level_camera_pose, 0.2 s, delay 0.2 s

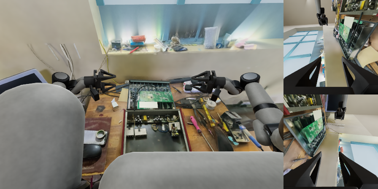R 267 376 459, -95 17 26, -18 -98 -1, 49. L -144 371 459, 95 16 26, -17 99 1, 59. Base. Camera 560, 0 72 70, 100 0 0
R567594365405517526482402499049 L464593365595516526483599501059 B500500500

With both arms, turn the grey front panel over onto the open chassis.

R567594365405517526482402499050 L464593365595516526483599501060 B520502499
